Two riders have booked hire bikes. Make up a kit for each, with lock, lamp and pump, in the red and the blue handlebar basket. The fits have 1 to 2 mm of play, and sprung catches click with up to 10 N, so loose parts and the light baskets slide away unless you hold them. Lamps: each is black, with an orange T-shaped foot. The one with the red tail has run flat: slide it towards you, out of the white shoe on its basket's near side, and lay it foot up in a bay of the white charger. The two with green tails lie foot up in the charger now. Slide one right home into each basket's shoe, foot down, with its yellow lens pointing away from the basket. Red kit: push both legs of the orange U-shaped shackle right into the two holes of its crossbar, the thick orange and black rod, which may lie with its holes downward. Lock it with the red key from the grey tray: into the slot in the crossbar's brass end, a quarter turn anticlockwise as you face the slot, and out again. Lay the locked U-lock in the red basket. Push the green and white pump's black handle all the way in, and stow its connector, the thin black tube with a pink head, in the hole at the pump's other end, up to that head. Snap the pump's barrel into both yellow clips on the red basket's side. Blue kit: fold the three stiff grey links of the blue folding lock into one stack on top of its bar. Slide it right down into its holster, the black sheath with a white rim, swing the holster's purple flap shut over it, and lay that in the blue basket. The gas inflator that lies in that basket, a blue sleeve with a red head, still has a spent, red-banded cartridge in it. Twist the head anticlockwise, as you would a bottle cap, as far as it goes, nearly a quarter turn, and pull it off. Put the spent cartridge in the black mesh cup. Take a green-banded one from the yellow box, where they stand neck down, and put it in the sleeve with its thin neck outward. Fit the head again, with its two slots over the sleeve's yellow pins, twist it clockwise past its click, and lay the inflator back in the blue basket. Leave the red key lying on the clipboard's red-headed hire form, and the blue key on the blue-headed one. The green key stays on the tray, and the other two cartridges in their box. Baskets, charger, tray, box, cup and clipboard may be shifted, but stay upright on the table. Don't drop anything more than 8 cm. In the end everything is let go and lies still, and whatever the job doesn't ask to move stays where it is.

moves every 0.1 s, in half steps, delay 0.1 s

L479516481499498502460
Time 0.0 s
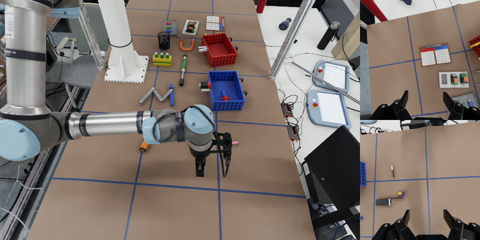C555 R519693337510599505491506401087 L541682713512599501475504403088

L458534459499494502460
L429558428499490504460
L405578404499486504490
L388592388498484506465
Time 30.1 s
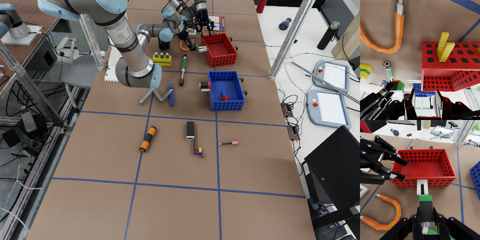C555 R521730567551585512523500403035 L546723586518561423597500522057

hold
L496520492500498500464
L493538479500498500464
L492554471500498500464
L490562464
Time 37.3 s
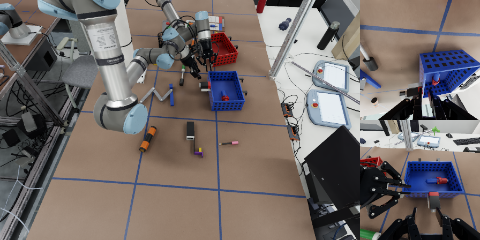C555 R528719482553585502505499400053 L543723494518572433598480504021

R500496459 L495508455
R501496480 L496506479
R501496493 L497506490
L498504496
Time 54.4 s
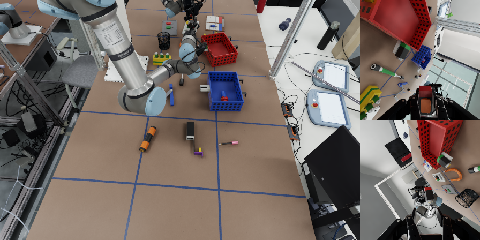C555 R515679546511515598442581494056 L522695579518543411549418470035

R502498497 L507614687587558480490
L506610689586558482490
L506608689586560482490
L506608689588560483490
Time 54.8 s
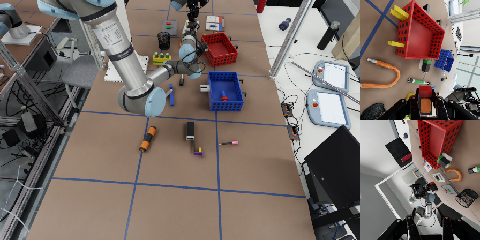C555 R515679545511515598442581494056 L523709601504572431530433432035

L507608687588560483490
L506608689588560483490
L506608689588560483490
L506606686585558483490
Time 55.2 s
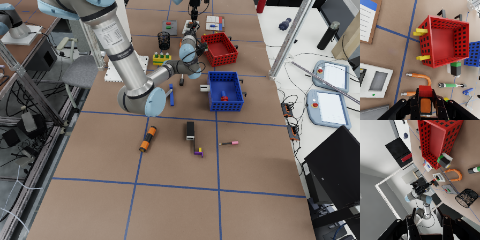C555 R515679546511515598442581494056 L525723623498592462506462408035

L504604682585558483490
L499604642566544488490
L499602604547532492490
L497576564529520495490
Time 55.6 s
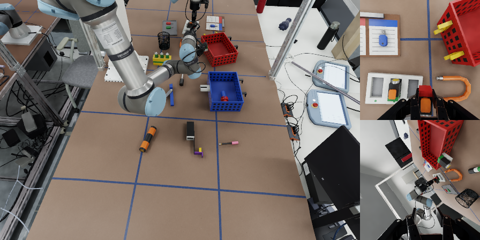C555 R516679546511515598442581494056 L526737643500600494483494402035

L499554537517510498490
L498532519508506499490
L498518509
L499510504
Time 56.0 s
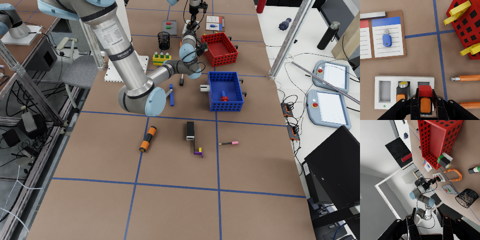C555 R515679546511515598442581494056 L525742646500600499479500402035

L500506503
hold
hold
hold
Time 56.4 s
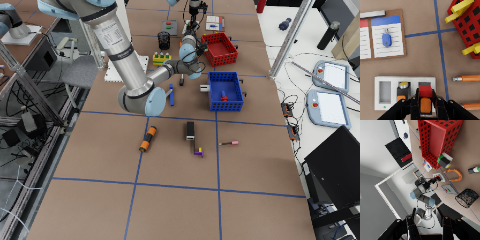C555 R515679546511515598442581494056 L525742647500600500479500402035

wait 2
L498504499
L498510499
L497518500
L496522499
L497526500
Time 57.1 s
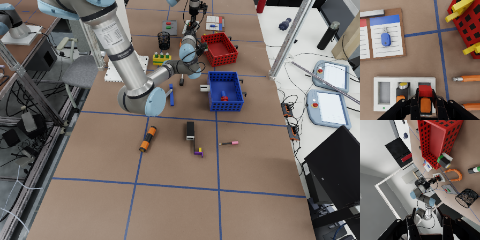C555 R515679546511515598442581494056 L525744647500600500479500402035

L498526499
L500524500
L500522500
L500516500
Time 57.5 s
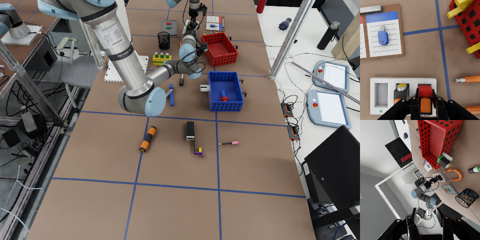C555 R515679546511515598442581494056 L525747647500600500479500402035

L500510500
L500506500
hold
hold
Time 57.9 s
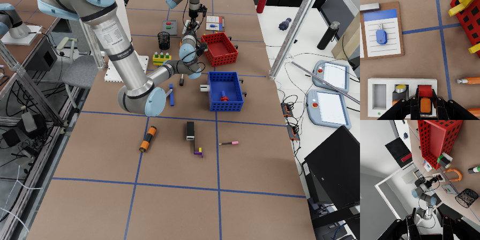C555 R515679546511515598442581494056 L525748647500600500479500402035

hold
hold
hold
L500500500500500500518
L500500500500500500518
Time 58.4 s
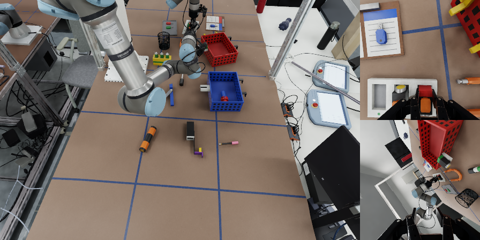C555 R515679546511515598442581494056 L525748647500600500479500402035

L500500500500500500518
L500500500500500500518
L500500500500500500518
hold
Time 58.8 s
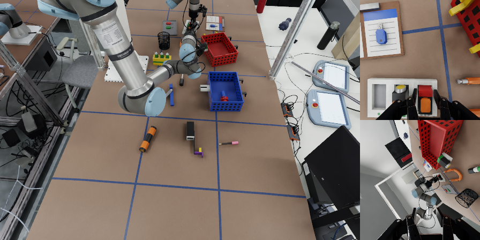C555 R515679546511515598442581494056 L525748647500600500479500402053

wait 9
L499466502
L498432503
L484412543
L470404583
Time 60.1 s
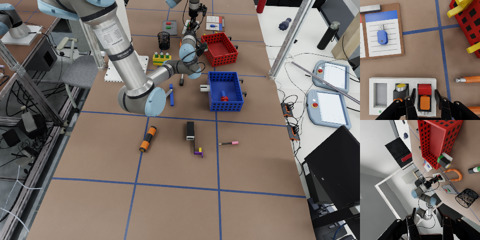C555 R515679546511515598442581494056 L525744647500600500479500402053

L458420610
L452436625
L463458598
L475474567
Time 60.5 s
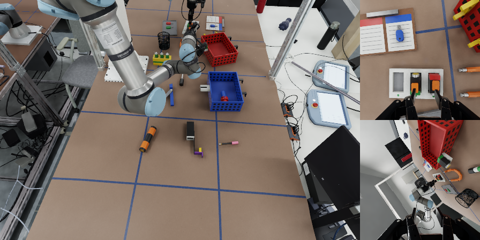C555 R515679546511515598442581494056 L520735660500600500479500402053

L486486537
L492492519
L498494509
L499496504
